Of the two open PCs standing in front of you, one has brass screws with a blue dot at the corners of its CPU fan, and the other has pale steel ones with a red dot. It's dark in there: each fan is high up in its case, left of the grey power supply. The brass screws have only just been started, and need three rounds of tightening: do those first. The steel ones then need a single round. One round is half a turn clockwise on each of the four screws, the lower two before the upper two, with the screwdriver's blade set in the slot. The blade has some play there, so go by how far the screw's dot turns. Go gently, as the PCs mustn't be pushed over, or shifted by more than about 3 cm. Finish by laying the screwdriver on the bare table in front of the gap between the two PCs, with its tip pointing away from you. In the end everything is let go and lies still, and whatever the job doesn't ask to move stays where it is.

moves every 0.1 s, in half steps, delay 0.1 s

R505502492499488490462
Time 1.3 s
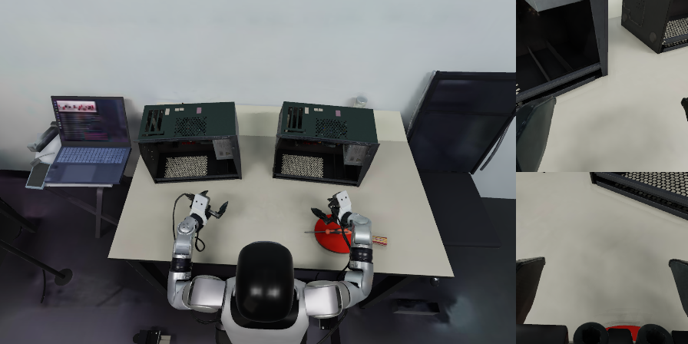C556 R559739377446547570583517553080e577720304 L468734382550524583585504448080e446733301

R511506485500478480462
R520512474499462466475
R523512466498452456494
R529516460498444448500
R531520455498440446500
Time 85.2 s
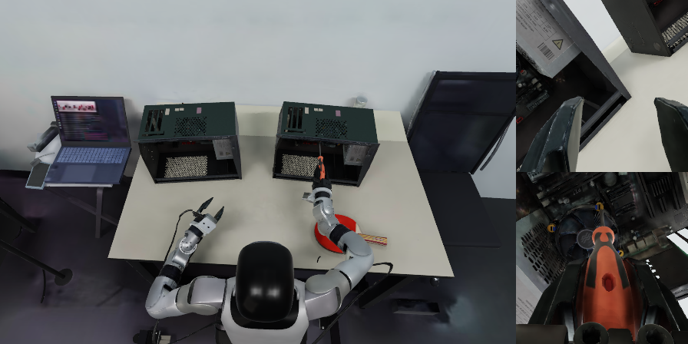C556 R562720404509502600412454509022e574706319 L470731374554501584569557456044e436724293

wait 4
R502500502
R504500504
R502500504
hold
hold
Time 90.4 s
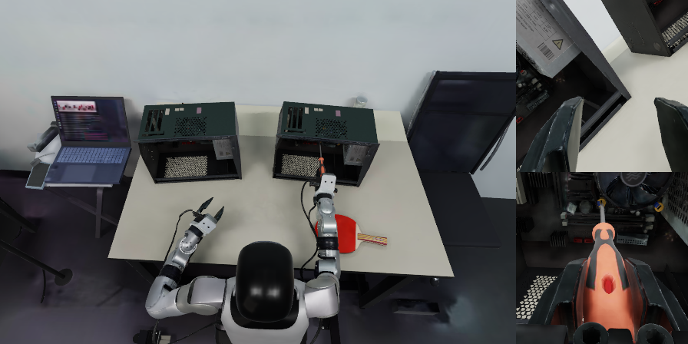C556 R562723406509506599599514490022e556728315 L470731374554501584569557456044e436724293

R502490498512502579490
R502490498512502577490
R502490498512504577490
R504488498509504563490
R506488498508504550490
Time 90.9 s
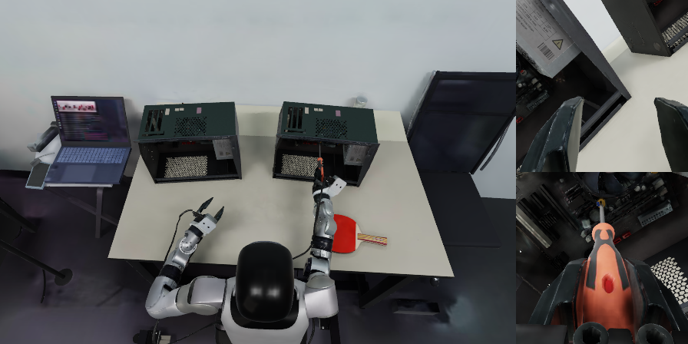C556 R561722406508505600573568491022e550730316 L470731374554501584569557456044e436724293

R508488497506502526490
R508488497505504510490
R506490498
R506490498502504496490
R506490498502504496490
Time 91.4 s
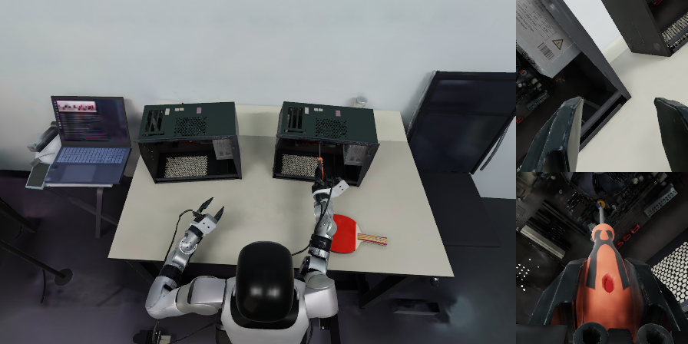C556 R561722406507504600563577492022e548730316 L470731374554501584569557456044e436724293

R506490498502504496490
R504490498
R504492498
R504494498
hold
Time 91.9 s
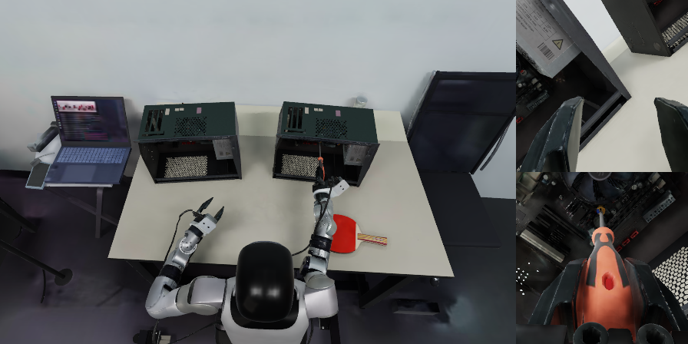C556 R562721406510504599564576491022e548730316 L470731374554501584569557456044e436724293

hold
R496502500
R496502500
R496502500
R496502500
R496502500
R496502500
R498502500
R498502500
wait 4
R497502492499498486490
R497502486498500472490
R499500484497500468490
R493490487500498472490
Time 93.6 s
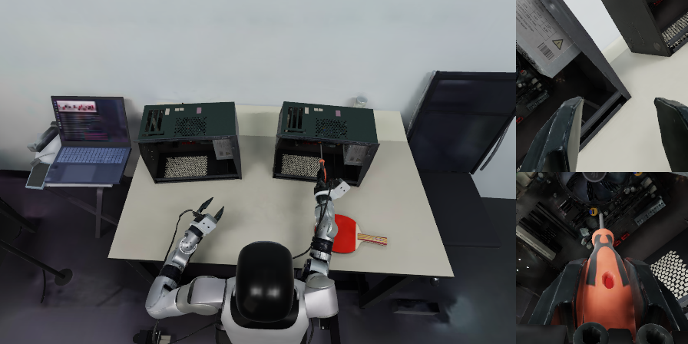C556 R564723403511505599572568488022e550731314 L470731374554501584569557456044e436724293

R491484491500496444490
R493486493495496414490
R499486492491496388490
R500484494492496380490
R504488494490496372490
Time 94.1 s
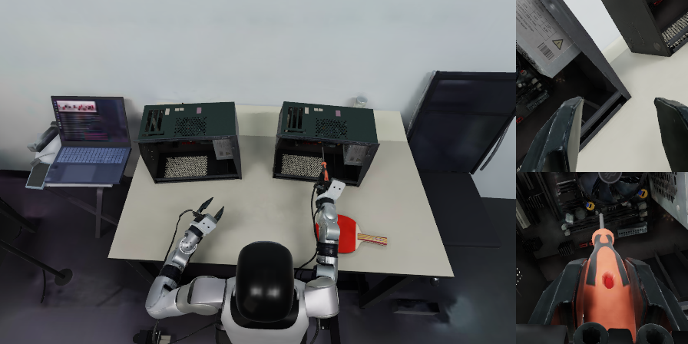C556 R565722401512505599599511488022e558730311 L470731374554501584569557456044e436724293

R510490495490496370490
R514490497489496366490
R518490497489496364490
R524494498489498362490
R528494500489500362490
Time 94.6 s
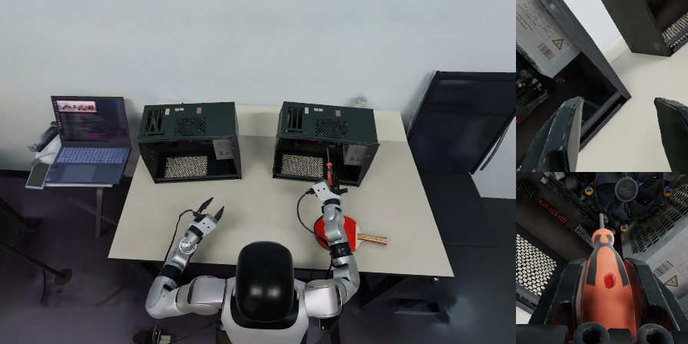C556 R570722399511503599559420496022e571722308 L470731374554501584569557456044e436724293

R528492504489500364490
R531492506489500364490
R535494505489502368490
R535496507492504372490
R531494508492504380490
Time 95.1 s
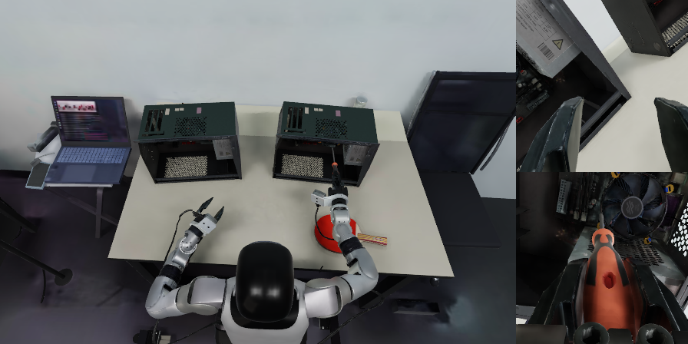C556 R575723399507503600463407505022e578713309 L470731374554501584569557456044e436724293

R531490510495504384490
R527486510498506424490
R521486512501506464490
R521482510505508492490
R517478509506506498490
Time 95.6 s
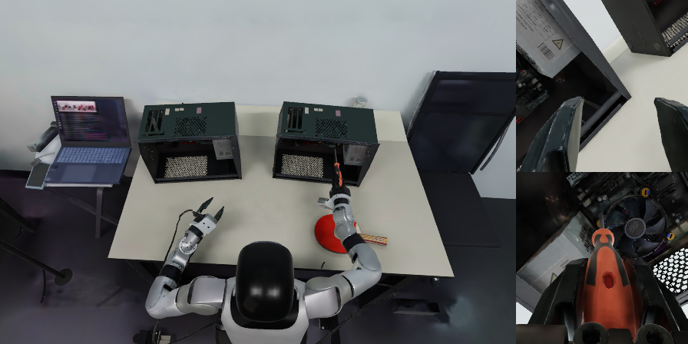C556 R578725400507504600423437509022e579709311 L470731374554501584569557456044e436724293

R515476507506506500490
R515474507506504500490
R517474507508506499490
R517474507508506499490
R514478505506506500490
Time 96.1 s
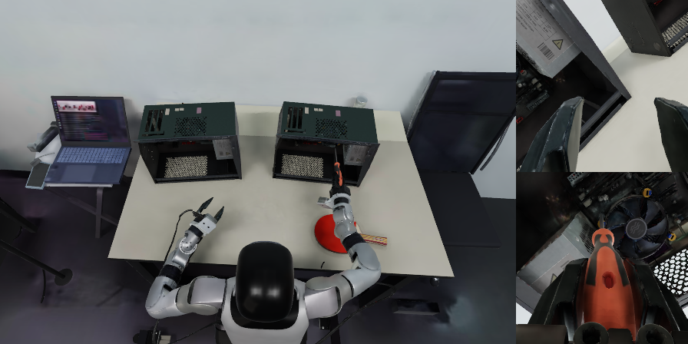C556 R579724401508504600422437509022e579709312 L470731374554501584569557456044e436724293

R506484504
R504492502
R502496500
hold
hold
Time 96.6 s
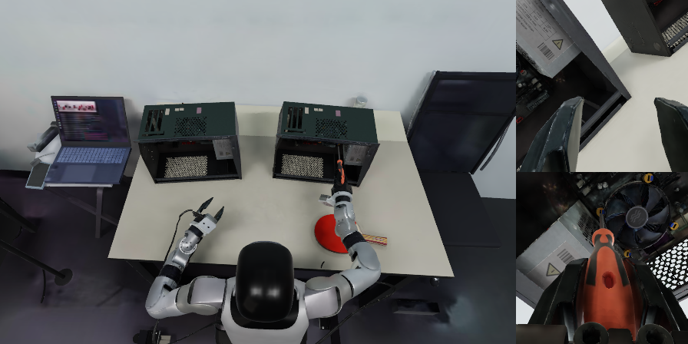C556 R580722401510502599423437509022e579708312 L470731374554501584569557456044e436724293

hold
R500502502500500494490
R498502504499500488490
R500504504499500488490
R498508500498500494490
R498508500
R496506500
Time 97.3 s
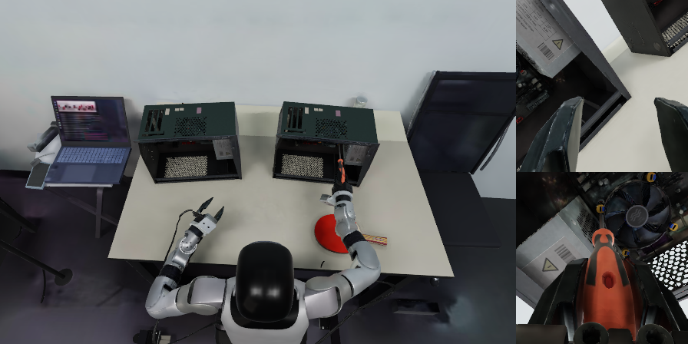C556 R580721402510501599419442509022e579708312 L470731374554501584569557456044e436724293

R496506500
R496506500
R496504500
hold
hold
